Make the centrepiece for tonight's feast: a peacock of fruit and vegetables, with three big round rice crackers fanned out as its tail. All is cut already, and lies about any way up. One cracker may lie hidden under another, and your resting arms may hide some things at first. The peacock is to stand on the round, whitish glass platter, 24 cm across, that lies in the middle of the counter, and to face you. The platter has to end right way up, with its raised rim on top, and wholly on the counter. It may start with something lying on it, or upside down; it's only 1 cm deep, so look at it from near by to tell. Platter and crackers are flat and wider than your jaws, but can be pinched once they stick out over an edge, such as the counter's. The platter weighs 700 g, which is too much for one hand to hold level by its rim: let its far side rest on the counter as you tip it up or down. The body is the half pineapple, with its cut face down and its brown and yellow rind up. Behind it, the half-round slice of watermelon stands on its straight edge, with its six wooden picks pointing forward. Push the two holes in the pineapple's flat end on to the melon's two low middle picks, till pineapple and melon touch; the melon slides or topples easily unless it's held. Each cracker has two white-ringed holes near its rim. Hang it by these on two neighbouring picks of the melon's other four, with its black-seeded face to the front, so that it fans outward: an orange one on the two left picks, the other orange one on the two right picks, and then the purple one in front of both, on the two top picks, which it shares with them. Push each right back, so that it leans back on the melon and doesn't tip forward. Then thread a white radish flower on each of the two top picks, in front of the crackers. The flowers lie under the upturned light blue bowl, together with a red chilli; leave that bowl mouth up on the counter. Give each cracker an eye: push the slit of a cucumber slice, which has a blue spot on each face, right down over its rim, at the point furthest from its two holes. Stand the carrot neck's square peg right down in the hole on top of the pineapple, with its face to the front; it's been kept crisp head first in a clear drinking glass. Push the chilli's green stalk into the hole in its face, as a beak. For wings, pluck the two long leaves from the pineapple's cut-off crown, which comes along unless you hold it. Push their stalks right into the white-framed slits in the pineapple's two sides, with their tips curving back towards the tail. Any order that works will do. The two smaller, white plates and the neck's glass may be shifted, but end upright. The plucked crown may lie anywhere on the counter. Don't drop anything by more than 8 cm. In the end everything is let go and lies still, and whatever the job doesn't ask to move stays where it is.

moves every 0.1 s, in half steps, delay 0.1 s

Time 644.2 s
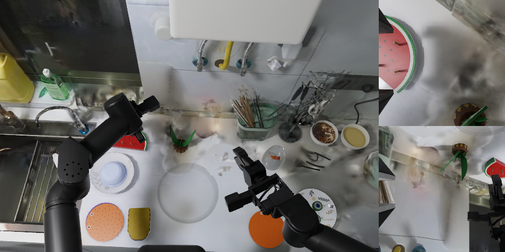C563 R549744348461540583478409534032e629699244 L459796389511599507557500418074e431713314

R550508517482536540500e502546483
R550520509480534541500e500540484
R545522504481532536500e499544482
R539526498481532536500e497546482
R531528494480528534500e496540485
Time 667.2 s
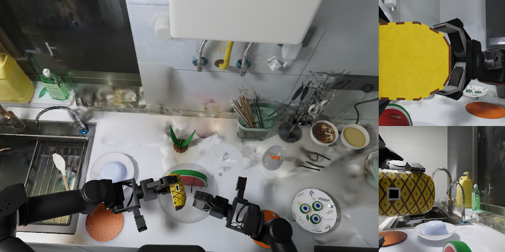C563 R509767317406500534500600500103e597765228 L503767330596501526499600500082e384722285

L499496504
L499496504
L501496504
L501496504
L499496504
L501496502
L501496502
L501496502
L501496502
L501496502
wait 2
R477500508
R458500513
R456496514
R470496512
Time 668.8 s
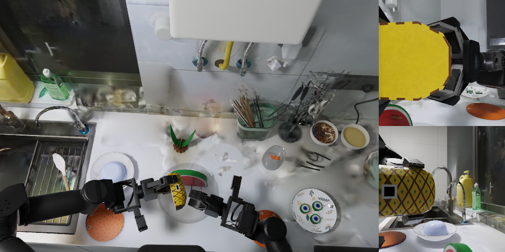C563 R504768319406500534500600499103e595767229 L503767331596500527500600500082e384722285

R476498511
R478498510
R479496508
R483496507
R485498506
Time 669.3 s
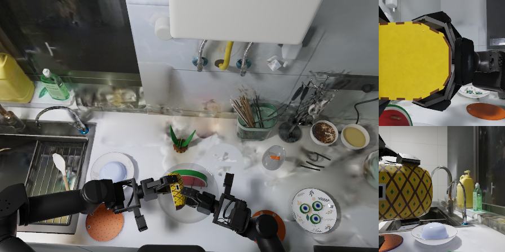C563 R498767321406500534500600500103e591770232 L503767331596500527500600500082e384722285

R488498508
R488498508
R489498507
R493498504500500500460
R499498502500500500460
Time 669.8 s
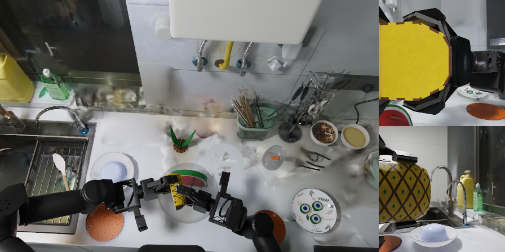C563 R495767322406500534500600500099e588771234 L503767331596500527500600500082e384722285

R501498502500500500460
R501498502500500500460
R501498502500500500460
R501498502500500500460
hold
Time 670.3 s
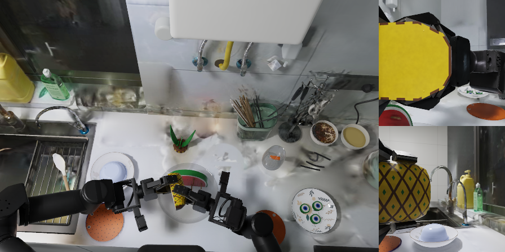C563 R495767322406500534500600499082e588771234 L503767331596500527500600500082e384722285

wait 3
L500500500500502500524
L500500500500502500524
L500502500501500502521
L499506502501498502507
L498504501
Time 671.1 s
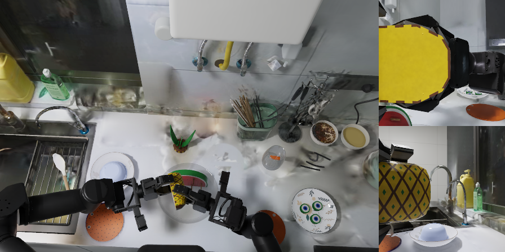C563 R495768322406500534500600499082e588771234 L503766331596500526500600500105e384722285

L498504499
L498506499
L498506501
L498506501
L498506501
L498506501
L498506501
L498506501
L498504501
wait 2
R513502494501500498490 L469504494502502501500
R526504489500502494490 L440504485
R532508487500502494490 L430506488503500503500
R522518484499502482490 L458510497515508508488
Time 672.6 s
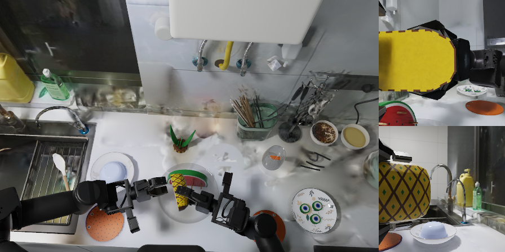C563 R498767321406502534502600500082e591770232 L495767329597500526499600502106e381721281

R516530483499504467490 L482514509526516512488
R510528483503504464490 L493516519529518515482
R508530483503502464490 L499518519529518515489
R506530484503502464490 L501516518529518515484
R504530484503504464490 L501516518529518515489
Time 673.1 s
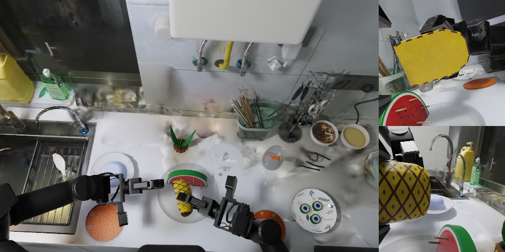C563 R502774318411526537528596501082e596767229 L491771330599507514490597523086e381719282

R502528483501504466490 L499514519529518515484
R502528485501502466490 L501516518529518515489
R505530486501502465490 L501516518529518515484e518502520
R503528489503502464490 L501518518529518515488e517502518
R502526491503502464490 L501514520528518513484
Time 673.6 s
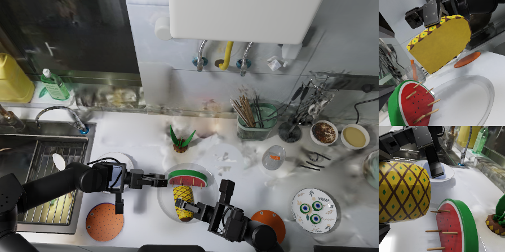C563 R504784315428556541562579501082e596766230 L491777335598521499483583553061e386717289

R502526493501502466490 L503516518528520513490
R501526496503502466490 L501514518528518513494
R501526498503504464490 L501516518529518515500
R499524498501502466490 L498518517529518515500
R499526498501502466490 L501516518529518515500
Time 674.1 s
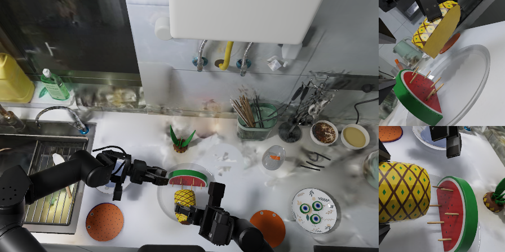C563 R507791314453576544585553499082e592769235 L491781339593535489485564575049e391716294

R504528499503502464490 L500518516529518515500
R501528496503502464490 L500516516528518513500
R501528498501502465490 L500518516529518515500
R501530496501502466490 L501518518529518515500
R502532501503502464490e534466588 L501516518529518515500
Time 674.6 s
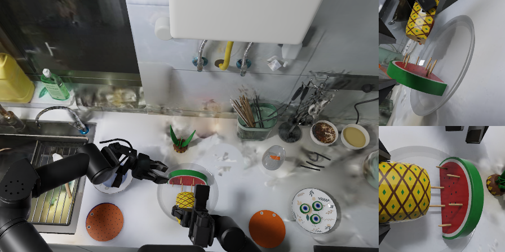C563 R509799314482586547598522497082e586771244 L491786343585551486492539592049e395713298

R504538501502500470490e597380699 L498516515525518514500
R520528505502500470490 L500506508512510507500
R526522505501502475490e534348694 L501502504505504503500
R533524514502504479490e509392626 L499506504507504504500
R529522521504502484490e498444561 L500506506510506506500
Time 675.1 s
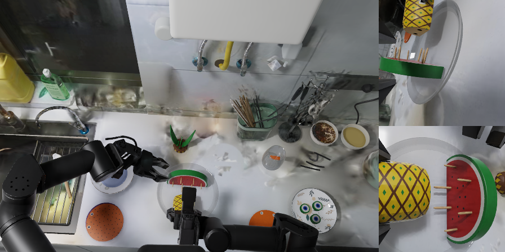C563 R507804313496588547600507496082e594753275 L491789346579559486499525597049e397712300

R513518517504498491490 L500504506509506504500
R502514508 L502504506507504504500e502506499
R502512506 L499506504507504504500
R502512506 L503502503507504502500
R502512508e493490514 L501502502505504503500
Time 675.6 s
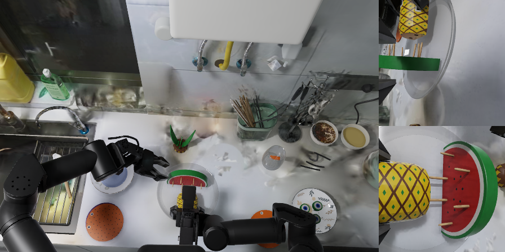C563 R509807316500587548600502496082e594747282 L490791347576564487502517599049e398712301

R503512505499502496490e492488517 L501502502505504503500
R503506505
R501504504
hold
hold
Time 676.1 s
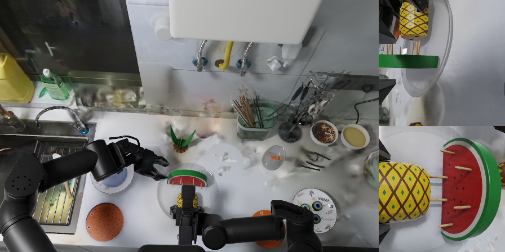C563 R509809317502588548600500496082e593746284 L490791347575565487504515599049e398712301

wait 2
L515514496502502499500
L525524491502504499500
L524528487500506500500
L515520494
L512516497
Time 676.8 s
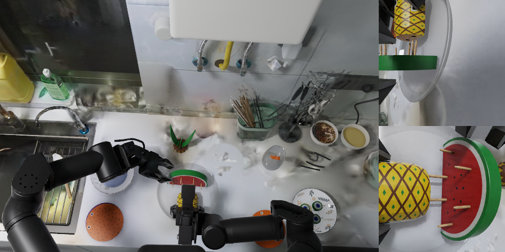C563 R510809317502588548600500495082e592746284 L495795346575565486507513599049e401714303

L512514497
L510512497
L508510498
L508510500
L510510499
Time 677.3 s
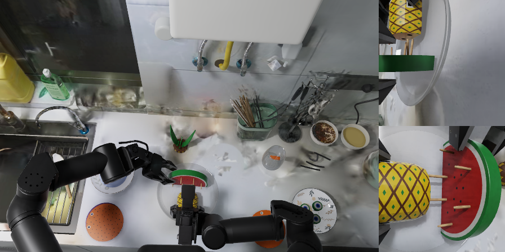C563 R510809317502588548600500495082e592746284 L497797345575565486507513599049e404716304

L508508498
L506506498
L504504501500500500460
L502502501500500500460
L500500500500500500464
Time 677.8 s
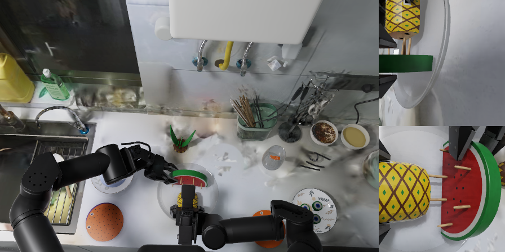C563 R510809317502588548600500495082e592746284 L499799345574565486508513599029e405717304

L498500501500500500479
L498500501499500498479
L500500500499500498479
hold
hold
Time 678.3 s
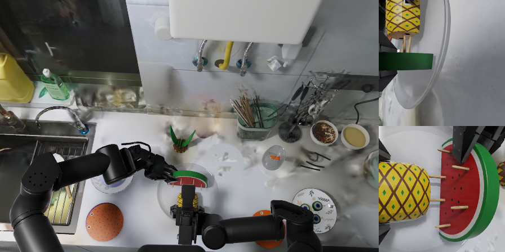C563 R510809317502588548600500495082e592746284 L499799345575565485508513599022e405717304

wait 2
R493502498502504499490
R486502495506506498490
R486506495
R494510502502502499490
R501508510506502500490
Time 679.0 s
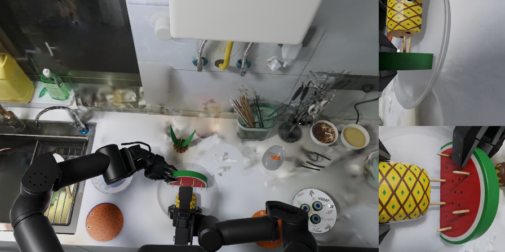C563 R508810317504586551600500492082e589747285 L499799345575565485508513599022e405717304

R501506510506500500490e497492511
R502506514506500500490e495488514
R504506522508498498490
R504506522506500498490
R503504520
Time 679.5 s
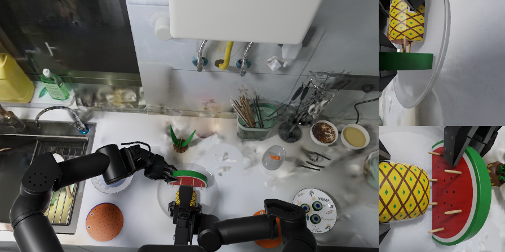C563 R508811321504583556600500492082e589746286 L499799345575565486508513599022e405717304

R502502516
R502502516
R502500516
R502500516
R502500516e495484514
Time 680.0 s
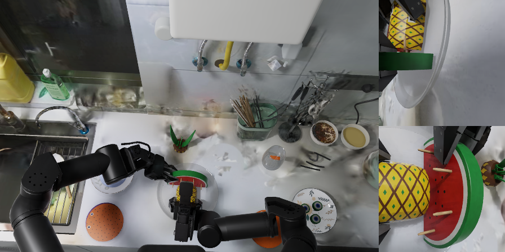C563 R508811325504582557600500492082e588745287 L499799345575565486508513599022e405717304

R501500512e495486514
R502500506
hold
hold
R500500500502500499518 L500500500500500500521
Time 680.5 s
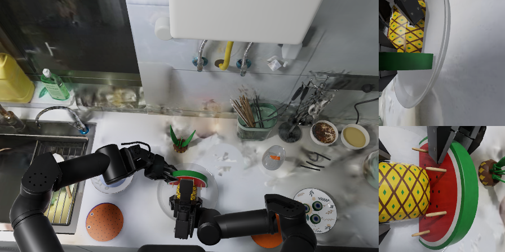C563 R508811327505582557600500492082e588744289 L499799345575565486508513599022e405717304

R500500500502500499518 L500500500500500500521
R500500500500500500516 L500500500500500500518
R501502498500500500506 L500500500500500500505
hold
hold
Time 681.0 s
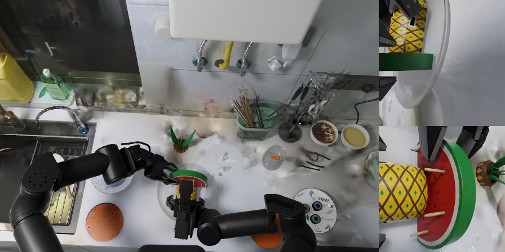C563 R508811327505581558600500492099e588743290 L499799345575565486508513599041e404716304

R501504498
R501504498
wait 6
R498460478 L462472504499496502500
R496422455 L425446508497494505500
R492412486498498507484 L429458505498486507508
R500420525502496506484 L450486491494480510508
R505426540500502508487 L456500477493480512505
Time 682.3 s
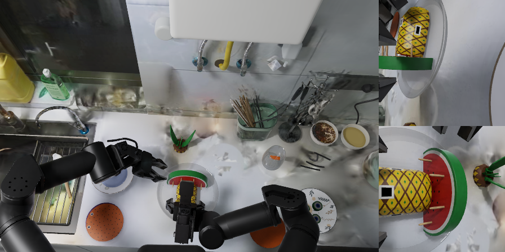C563 R508799322503583555600501492091e588733296 L487793345573567490499516599046e396711299

R498454523500500506500 L476498488498490507500
R498452530502500508485 L478498487495490505507
R501444535498502509486e517444508 L467502484492482510507
R503428549501504512490e519432507 L457502480493480512505
R501452533502500508500 L476498488497490505500
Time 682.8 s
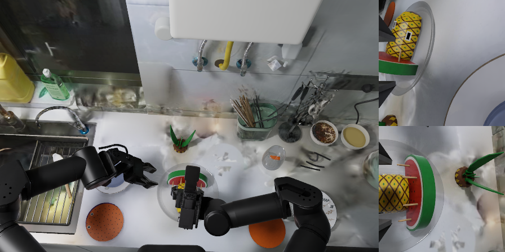C563 R509786330498585553599508490071e593722296 L478793341568573496483521596054e390708294

R503468541500500508467 L476498488495488505507
R505470557495502514467 L464502483494482510507
R509462572498506515477 L459502480493480512500
R508474575498506517480 L459502480493480512508
R508488575496504518485 L460500482495480512507
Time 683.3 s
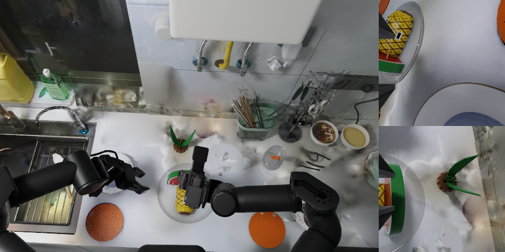C563 R510779342489586550597519488036e597715295 L469794337561579502466524591062e384706289

R513492577494504516490 L460500482492480510500
R507490550498504509500 L477500490495490505500
R508498552499504511500 L477500490496488507507
R504510559494502516500 L465502485494482510507
R512512574494506516500 L459502480493480512500e481506474
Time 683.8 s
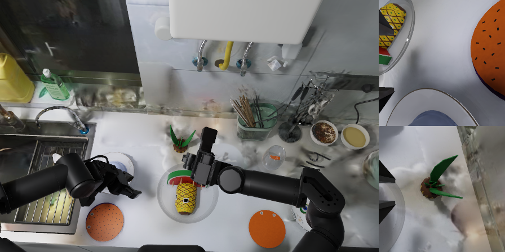C563 R511779357479586546594531485024e598713295 L460795333554584506450526583072e381705284

R508522568496504516500 L460502482493480512507
R507532564496504516500 L466500482494480510506
R508538562493504514500 L464500483494480510500
R504520538496502507500 L479498491495490505500
R502504514e494516502 L472500489494484510500
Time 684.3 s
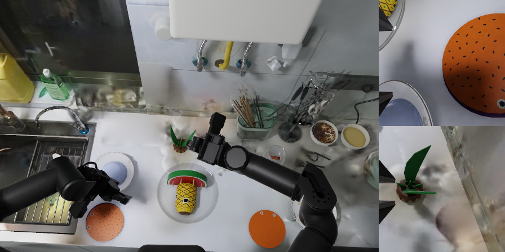C563 R514786373469585542588543480024e595716297 L451796328544590509434525571079e377706278

R494496502e499512498 L455502481492472515500
R496498501 L451502478490470517500
R498496501 L457504480490474515500
R496496501 L472502489494482510500
R496496501 L475502492494482510500
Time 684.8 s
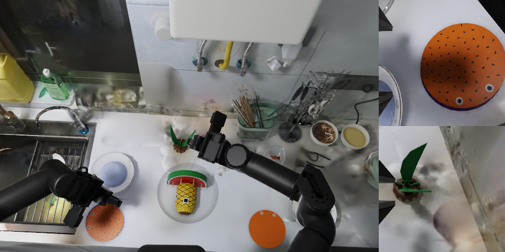C563 R514787374468585542588543480024e594718297 L441797323530595510417520552079e375706274

R496496501 L477500492492480510500
R496496501 L478502494494482510500
R496496501 L487502497498490507500
L489500497496486507500
L489500497494482510500
